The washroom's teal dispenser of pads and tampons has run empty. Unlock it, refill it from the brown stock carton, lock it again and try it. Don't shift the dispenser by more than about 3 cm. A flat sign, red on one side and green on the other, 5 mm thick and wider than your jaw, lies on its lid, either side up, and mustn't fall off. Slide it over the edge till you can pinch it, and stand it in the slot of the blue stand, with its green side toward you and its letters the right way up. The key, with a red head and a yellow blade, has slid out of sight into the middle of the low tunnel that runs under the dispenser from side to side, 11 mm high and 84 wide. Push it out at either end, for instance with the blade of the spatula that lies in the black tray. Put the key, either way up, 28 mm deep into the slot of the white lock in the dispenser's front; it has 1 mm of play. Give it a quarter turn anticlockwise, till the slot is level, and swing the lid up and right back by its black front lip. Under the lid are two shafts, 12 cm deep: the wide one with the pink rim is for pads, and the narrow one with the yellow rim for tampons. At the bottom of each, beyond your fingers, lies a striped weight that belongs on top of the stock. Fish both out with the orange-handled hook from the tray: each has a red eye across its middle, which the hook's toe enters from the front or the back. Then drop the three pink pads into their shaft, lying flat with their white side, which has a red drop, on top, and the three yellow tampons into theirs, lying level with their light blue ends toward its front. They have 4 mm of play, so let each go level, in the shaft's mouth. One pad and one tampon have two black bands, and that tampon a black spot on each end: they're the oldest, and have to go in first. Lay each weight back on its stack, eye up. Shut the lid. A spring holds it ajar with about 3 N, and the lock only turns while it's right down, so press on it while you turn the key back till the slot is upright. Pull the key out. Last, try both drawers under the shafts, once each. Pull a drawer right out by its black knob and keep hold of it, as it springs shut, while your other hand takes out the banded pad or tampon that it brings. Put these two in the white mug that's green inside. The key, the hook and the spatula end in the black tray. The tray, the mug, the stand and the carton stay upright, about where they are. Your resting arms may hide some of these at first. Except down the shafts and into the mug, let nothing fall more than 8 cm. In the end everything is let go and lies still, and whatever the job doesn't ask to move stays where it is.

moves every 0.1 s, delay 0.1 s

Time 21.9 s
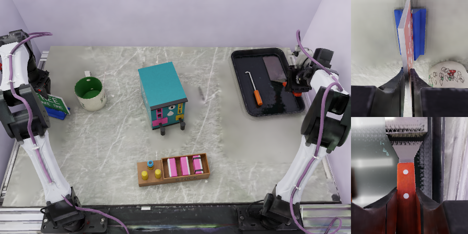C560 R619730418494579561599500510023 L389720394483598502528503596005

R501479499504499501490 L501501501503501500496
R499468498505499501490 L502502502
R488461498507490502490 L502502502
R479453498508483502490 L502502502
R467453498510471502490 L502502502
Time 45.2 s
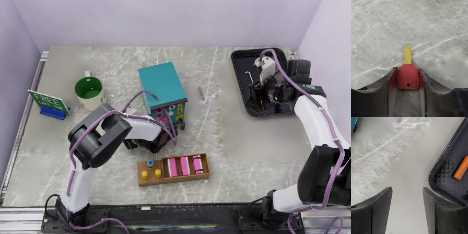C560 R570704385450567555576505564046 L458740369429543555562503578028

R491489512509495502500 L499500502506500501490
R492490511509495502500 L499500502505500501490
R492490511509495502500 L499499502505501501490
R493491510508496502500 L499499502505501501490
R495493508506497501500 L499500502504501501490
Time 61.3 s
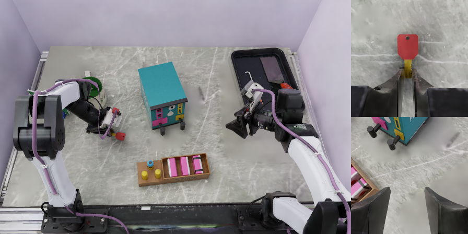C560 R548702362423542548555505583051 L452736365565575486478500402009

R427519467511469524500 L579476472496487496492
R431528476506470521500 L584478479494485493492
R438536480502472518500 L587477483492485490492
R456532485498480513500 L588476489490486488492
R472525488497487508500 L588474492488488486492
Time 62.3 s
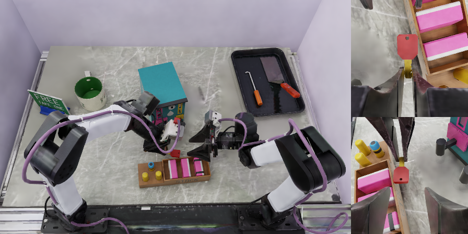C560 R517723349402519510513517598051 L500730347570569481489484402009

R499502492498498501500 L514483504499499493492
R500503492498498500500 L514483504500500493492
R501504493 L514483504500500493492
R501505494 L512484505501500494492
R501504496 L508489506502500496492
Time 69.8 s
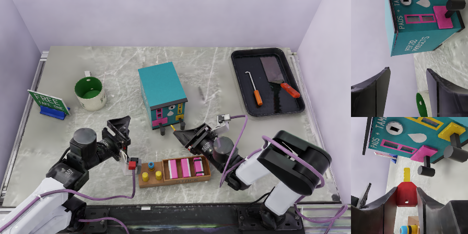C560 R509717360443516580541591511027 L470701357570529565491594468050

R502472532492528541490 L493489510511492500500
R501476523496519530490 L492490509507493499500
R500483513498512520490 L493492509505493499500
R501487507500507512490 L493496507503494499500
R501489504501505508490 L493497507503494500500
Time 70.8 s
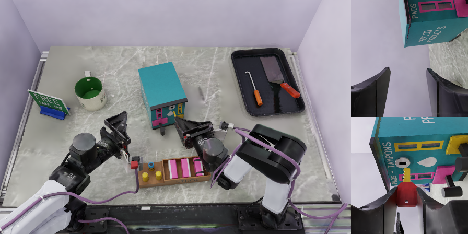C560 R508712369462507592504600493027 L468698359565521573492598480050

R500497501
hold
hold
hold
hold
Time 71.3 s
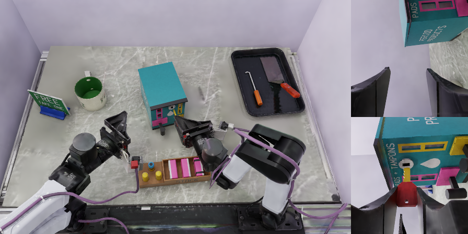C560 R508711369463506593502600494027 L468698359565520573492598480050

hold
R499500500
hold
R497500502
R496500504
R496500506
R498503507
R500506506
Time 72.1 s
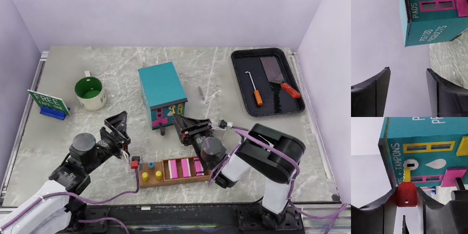C560 R507709370463504593500600496027 L468698359565520573492598480050

R500508504498500498490
R500508502498500498490
R501507502498499498490
R501507502498499498490
R501506502498499498490
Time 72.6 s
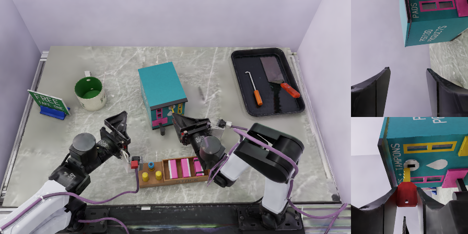C560 R506709371463504593500600496027 L468698359565520573492598480050

R501506501498499498490
R500506500
R499505500
R500505500
R500504500
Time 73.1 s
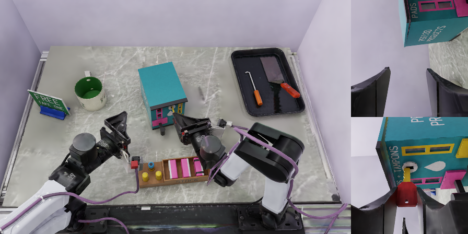C560 R507710371463505593501600494027 L468698359565521573492598480050

hold
hold
hold
R500498499
R500498500
R500498500
R500498500
R500498499
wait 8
R500498501
hold
R499499502
R498499503
R497499504
R496499506
R496499509
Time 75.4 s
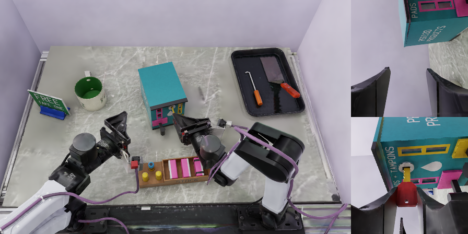C560 R507711371463506593502600494027 L468698359565521573492598480050

R496501511
R496501511
R495500511
R495500511
R495500511
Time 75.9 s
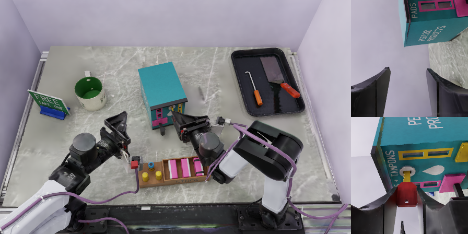C560 R506711374463506593501600494027 L468698359565521573492598480050

R495500513
R495500513
R495500512
R496500511
R497500510
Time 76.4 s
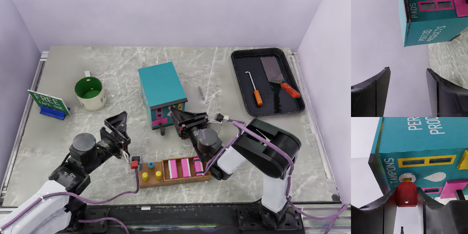C560 R505711377463507593502600494027 L468698359565521573492598480050

R497499509
R497499508
R497499508
R497499507
R497499507
R500500500
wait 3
R498501501499499499490
R498501502
R497501505498499497490
R497500508497500496490
R497500508497500496490
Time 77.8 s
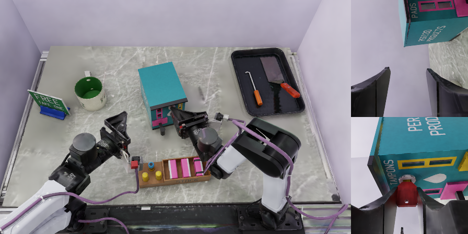C560 R505711377462507592502600494027 L468698359565521573492598480050

R497499509497500496490
R497499510498500497490
R500500500500500500490
hold
hold
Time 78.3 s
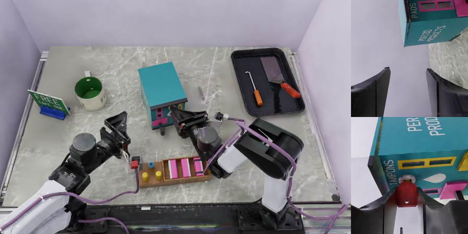C560 R505711377462508592503600492027 L468698359565521573492598480050

hold
R499501501499499499490
R498501502499499498490
R498501505498499496490
R497500508498499495490
R497500508498499495490
R497499509498500495490
R497499510498500496490
R497499510498500496490
R497499510498500497490
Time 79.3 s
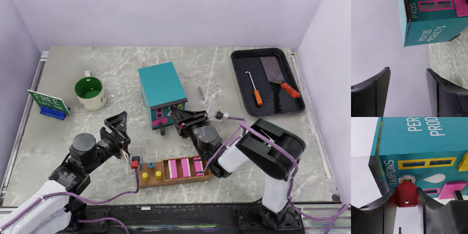C560 R505711377462509592506600492027 L468698359565521573492598480050

R497499510498500497490
R497499510498500497490
R497499510498500497490
R497499510498501498490
R497499509498501498490
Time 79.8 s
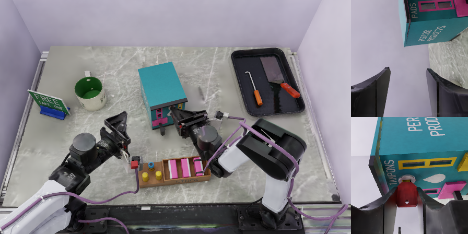C560 R505711377462510592506600492027 L468698359565521573492598480050

R497499510
R498499507498501498490
R498499505498501498490
R500499500498501497490
R502499495498501497490
R504499489498501497490
R506499484497501498490
R508499480497501498490
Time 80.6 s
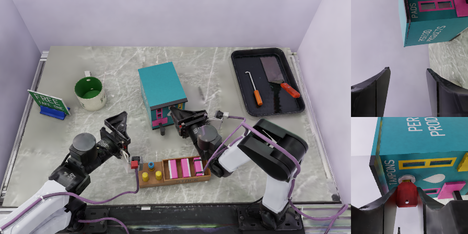C560 R505711377462511592508599492028 L468698359565521573492598480050

R510500475497500498490
R510500474
R509500473
R507498476
R506499479
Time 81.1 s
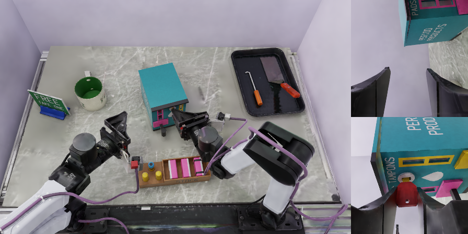C560 R506711374463513592510599490028 L468698359565521573492598480050

R503500490
R502500492
R502500492
R502500492
R501500494
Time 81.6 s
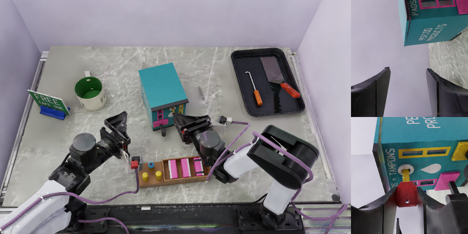C560 R507711371463513592510599490028 L468698359565521573492598480050

R501500496
R501502499
R502503500
R502503501
R501503501
R501502501
R501502501
R501502501
R501502501
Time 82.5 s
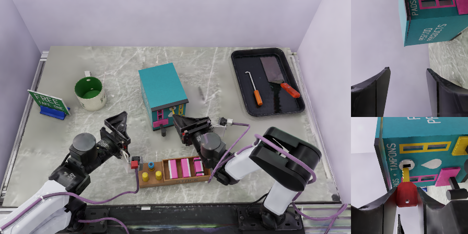C560 R507710370462513591509599490028 L468698359565521573492598480050

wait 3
R501501501500499500490
R501501501
R502502501
R503502502500498499490
R503501502
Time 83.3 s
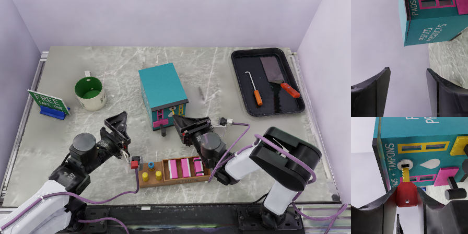C560 R507711370461514591510599489028 L468698359565521573492598480050

R501500501
hold
hold
hold
hold
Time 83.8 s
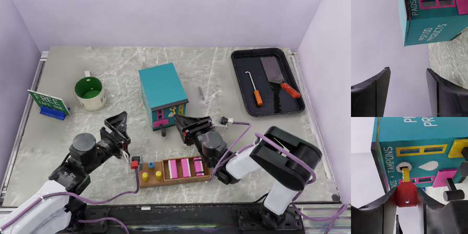C560 R508711370461514591510599489028 L468698359565521573492598480050

hold
hold
hold
R501498501
R501497501501501501490
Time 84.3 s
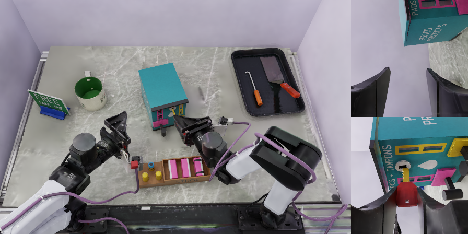C560 R508712370460515590511599489028 L468698359565521573492598480050

R500495500502502501490
R499496499502502502490
R499496499502502501490
R500497500502502501490
hold
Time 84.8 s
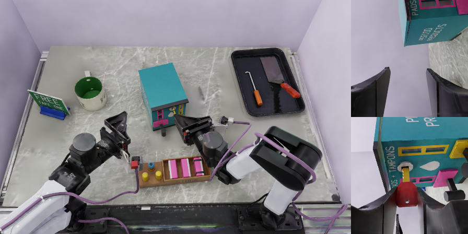C560 R508711370460513591510599490028 L468698359565521573492598480050

hold
hold
R500502499
R500502499
R500503500
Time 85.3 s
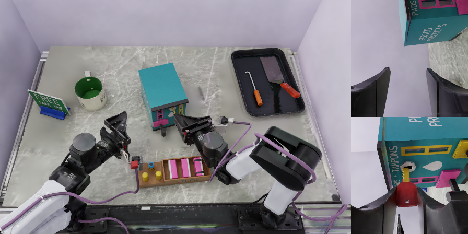C560 R508710370461512591509599491028 L468698359565521573492598480050

R500504500
R500504500
R500502500
hold
hold
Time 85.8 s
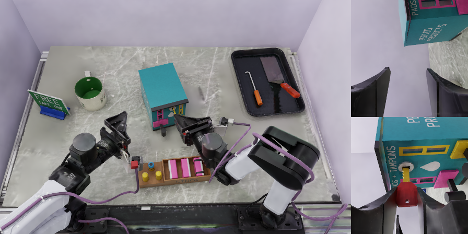C560 R508711370462512592510599491028 L468698359565521573492598480050

hold
R499500501
hold
R499500503499501501490
R500500506
R499501507
R498501508499502501490
R495499508
R493496510499501503490
R493494513500501503490
R492495515
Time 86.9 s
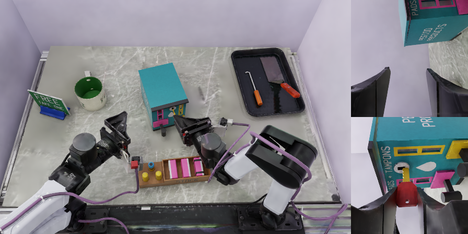C560 R508712370462514592511599490028 L468698359565521573492598480050

R500500500500500500490
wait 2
R502500501
R504499500
R505498498500503500490
R505497496499503501490
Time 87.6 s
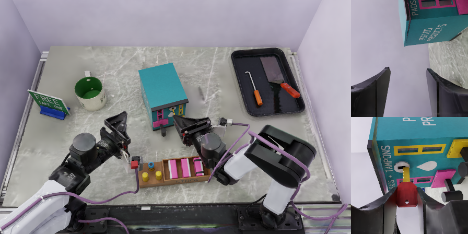C560 R508712370462513591510599490028 L468698359565521573492598480050

R505494495500503502490
R502493495
R500494496
R500495498
R499495498
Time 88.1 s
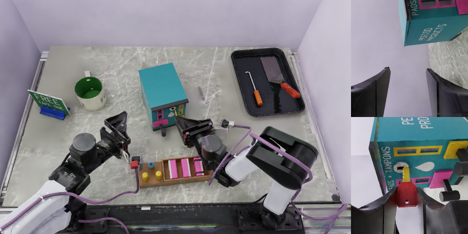C560 R509712370464513592511599490028 L468698359565521573492598480050

R499495498
R499495498
R499495498
R500496499
R500499499
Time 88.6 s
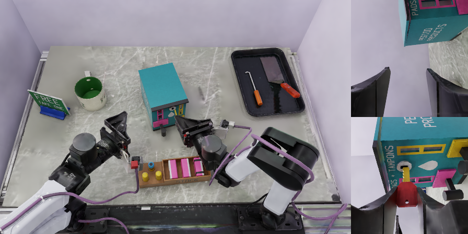C560 R509711369464512593509599490028 L468698359565521573492598480050

R500502499
R500503500
R500503500
hold
hold
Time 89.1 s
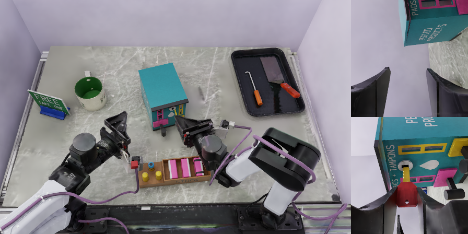C560 R509711369464512593508599490028 L468698359565521573492598480050

hold
R498500500500496501490
R495499499500492502490
R496500502500492502490
R496500504500494502490
R497499505501496502490
R496499504501497502490
R496498504501497502490
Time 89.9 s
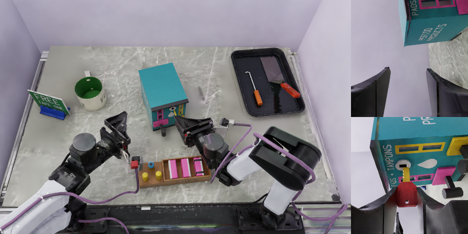C560 R509712369460514591509599489028 L468698359565521573492598480050

R497497504502498502490
R497495503502498503490
R496495503502498503490
R496495503502498502490
R497496503502498502490
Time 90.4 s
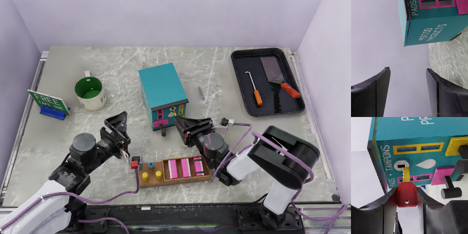C560 R508712369459514590509599489028 L468698359565521573492598480050

R497496503
R497495502
R497495501
R497495501
R498497502
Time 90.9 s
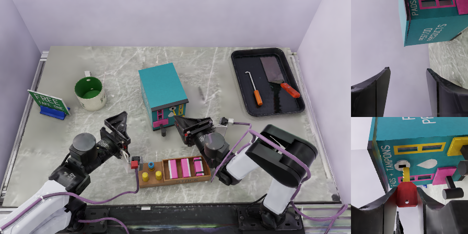C560 R508712370457512590507599490028 L468698359565521573492598480050

R499498501
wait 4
R501501501500501500490
R501501502
R501501503500502500490
R501501505
R500500506500503501490
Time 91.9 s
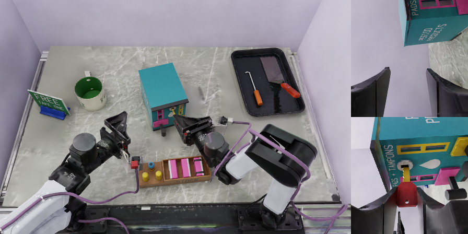C560 R507711370457511590507599491028 L468698359565521573492598480050

R500500507500504501490
R499500508500503501490
R498500509
R497501509
R497502509
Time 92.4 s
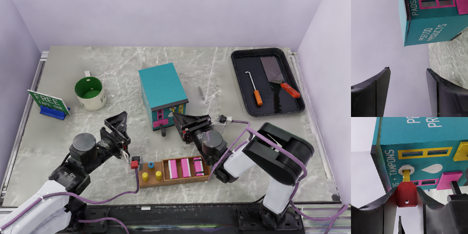C560 R507711372459510591506599491028 L468698359565521573492598480050

R498502508
R497502509
R497502509
R497502509
R497502509
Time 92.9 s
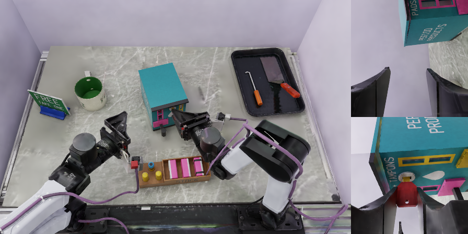C560 R506711375460510591506599491028 L468698359565521573492598480050

R498501509
R498501509
R500500500500500500490
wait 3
R499501501
R498501502499499499490
R497501505498499498490
R497501508497499497490
R497501509497500497490
R500500500500500500490
hold
hold
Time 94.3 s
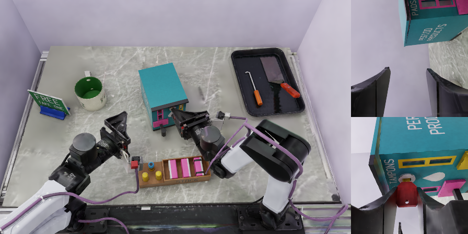C560 R506711376459511591507599491028 L468698359565521573492598480050

hold
R499501501499499500490
R498501502
R497501505498499498490
R497501508497499497490
R497500509497499497490
R497500510497500497490
R496499511497501498490
R497499511497501498490
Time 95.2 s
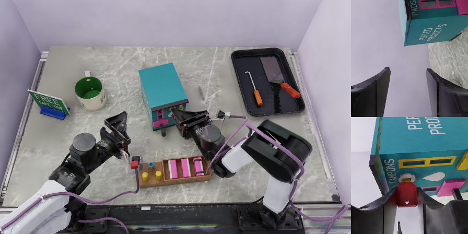C560 R506711376458511590508599491028 L468698359565521573492598480050

R497499511497501498490
R497499511498501498490
R497499511
R497499511
R497499511
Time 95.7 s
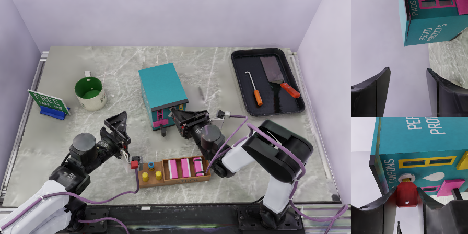C560 R506711376458512590508599491028 L468698359565521573492598480050

R497499511
R497499511
R497499508
R497499506
R499499501
R500499495497501499490
R502499489497500499490
R504499485497500499490
R506500481
R508500477
R508501476498499500490
